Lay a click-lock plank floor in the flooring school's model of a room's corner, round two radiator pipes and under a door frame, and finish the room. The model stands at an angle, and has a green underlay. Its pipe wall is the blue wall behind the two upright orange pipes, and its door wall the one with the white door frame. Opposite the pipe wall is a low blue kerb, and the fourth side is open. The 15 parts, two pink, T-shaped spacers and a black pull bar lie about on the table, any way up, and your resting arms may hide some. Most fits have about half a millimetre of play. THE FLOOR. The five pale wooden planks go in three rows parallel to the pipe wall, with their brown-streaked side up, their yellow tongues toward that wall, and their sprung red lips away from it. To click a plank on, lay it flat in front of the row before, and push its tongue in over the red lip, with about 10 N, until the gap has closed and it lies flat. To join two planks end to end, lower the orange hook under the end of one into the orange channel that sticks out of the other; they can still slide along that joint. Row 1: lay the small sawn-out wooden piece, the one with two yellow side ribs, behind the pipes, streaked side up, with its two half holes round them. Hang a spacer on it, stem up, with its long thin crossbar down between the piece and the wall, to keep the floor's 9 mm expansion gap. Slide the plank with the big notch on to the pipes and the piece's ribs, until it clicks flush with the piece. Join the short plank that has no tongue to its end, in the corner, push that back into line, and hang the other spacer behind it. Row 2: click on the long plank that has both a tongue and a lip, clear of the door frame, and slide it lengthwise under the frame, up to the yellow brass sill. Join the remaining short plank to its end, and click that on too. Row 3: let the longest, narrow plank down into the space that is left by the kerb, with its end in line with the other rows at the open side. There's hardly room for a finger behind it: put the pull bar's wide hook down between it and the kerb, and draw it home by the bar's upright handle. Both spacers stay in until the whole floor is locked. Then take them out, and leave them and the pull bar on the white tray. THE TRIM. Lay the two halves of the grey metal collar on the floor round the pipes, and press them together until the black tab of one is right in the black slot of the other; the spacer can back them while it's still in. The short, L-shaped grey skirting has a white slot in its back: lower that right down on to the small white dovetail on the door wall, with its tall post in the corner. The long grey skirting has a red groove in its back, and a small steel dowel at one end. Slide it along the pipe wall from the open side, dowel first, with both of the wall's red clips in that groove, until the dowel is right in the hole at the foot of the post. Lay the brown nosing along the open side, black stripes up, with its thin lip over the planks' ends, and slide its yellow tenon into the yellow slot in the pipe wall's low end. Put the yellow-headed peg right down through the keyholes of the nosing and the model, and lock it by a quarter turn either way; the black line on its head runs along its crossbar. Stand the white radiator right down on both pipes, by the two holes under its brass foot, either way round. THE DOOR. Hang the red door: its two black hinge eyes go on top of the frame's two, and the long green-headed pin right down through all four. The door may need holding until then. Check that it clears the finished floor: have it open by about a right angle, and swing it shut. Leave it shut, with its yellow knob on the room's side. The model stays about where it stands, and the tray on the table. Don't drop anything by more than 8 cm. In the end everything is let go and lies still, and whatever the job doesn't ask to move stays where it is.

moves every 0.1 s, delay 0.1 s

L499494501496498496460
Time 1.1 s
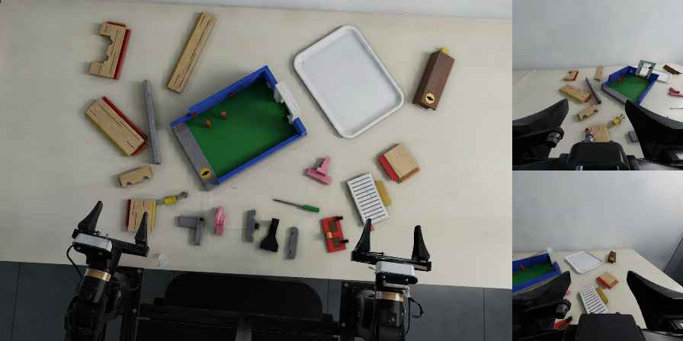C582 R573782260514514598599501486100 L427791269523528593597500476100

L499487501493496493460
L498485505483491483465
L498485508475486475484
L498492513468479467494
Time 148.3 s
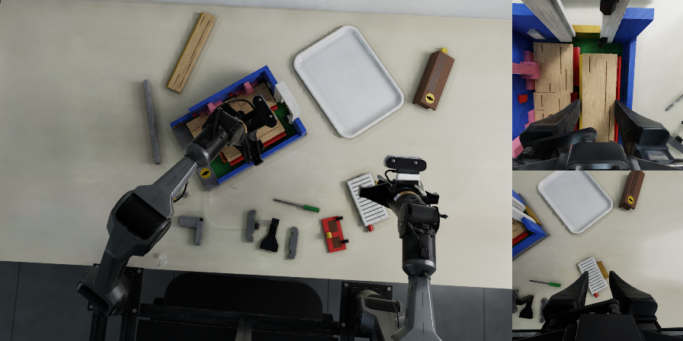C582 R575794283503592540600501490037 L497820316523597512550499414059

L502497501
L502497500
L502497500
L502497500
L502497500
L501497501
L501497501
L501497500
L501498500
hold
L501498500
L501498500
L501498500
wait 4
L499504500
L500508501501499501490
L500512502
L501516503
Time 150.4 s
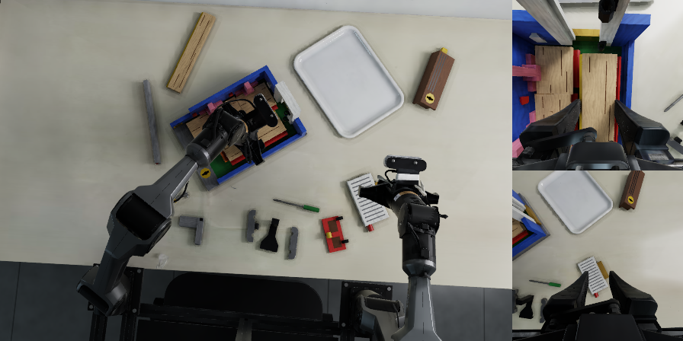C582 R575794283503592540600501490037 L498820316523596513550499414059

L499515502
L497512502
L497508501
L497507501
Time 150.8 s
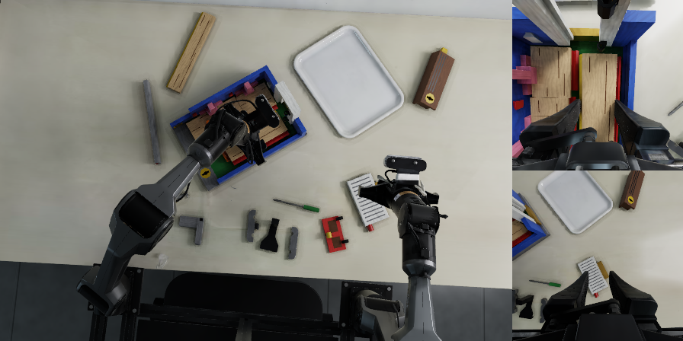C582 R575794283503592540600501490037 L499822316523596513550500414059

L496507501
L496507501
L497507501
L497507501
L496507501
L496507501
L497507500
L497507501
L497507501
L497507501
L497507501
L496507501
L496506500
L497504500
L498503500
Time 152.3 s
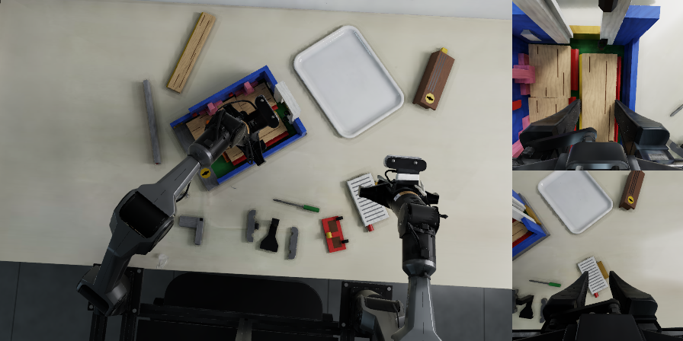C582 R575794283503592540600501490037 L498823316523596513550500414059

L498502501
L498502501
L498502501
L498502501
L498502501
L498502500
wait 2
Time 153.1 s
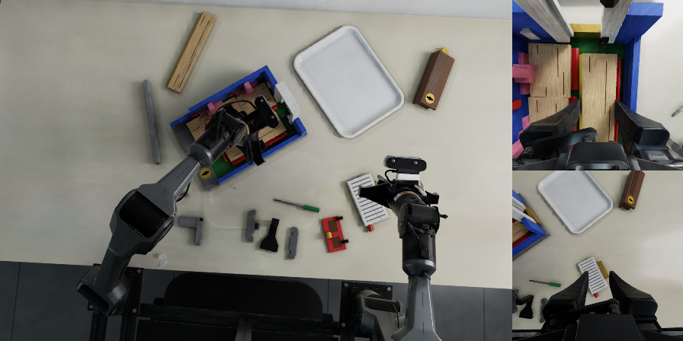C582 R575794283503592540600501490037 L498824316522597513551500414059

hold
hold
L500500500500500500514
L501499500500500500507
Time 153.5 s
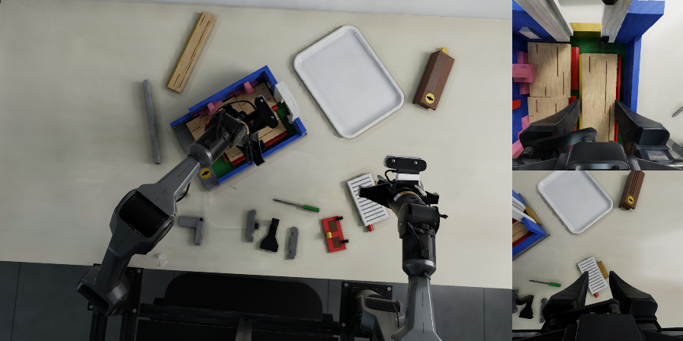C582 R575794283503592540600501490037 L498824316522597513551500414060

hold
hold
L499489500
L497480499
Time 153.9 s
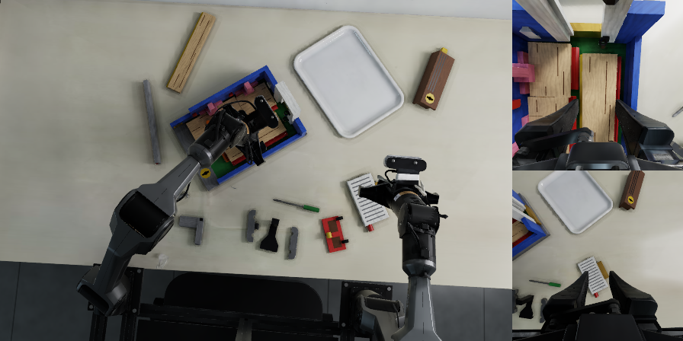C582 R575794283503592540600501490037 L498824316522597513551500414066

L503475492507500501500
L511473484515499501500
L517484479518501500500
L521496477518503497500
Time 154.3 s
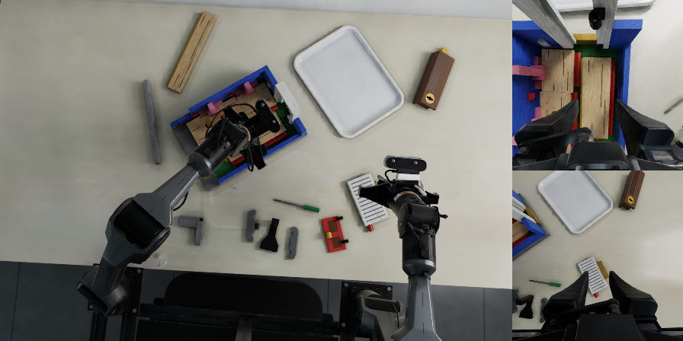C582 R575794283503592540600501490037 L499817313521595523551509415066

L516504484513503497500
L510506491508502497500
L504503498504500498500
hold
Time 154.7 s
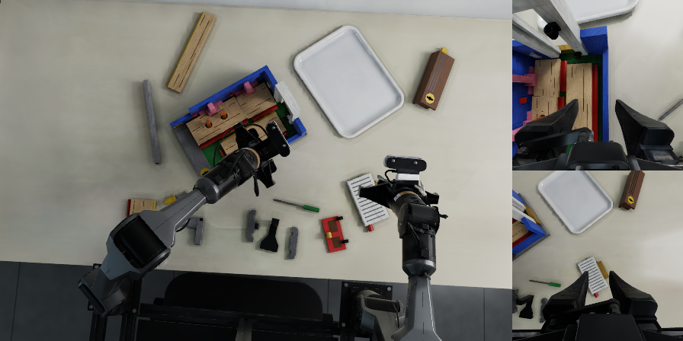C582 R575794283503592540600501490037 L504819307524591535548520415066

L501497500
L500497500
L500497500
L500497500
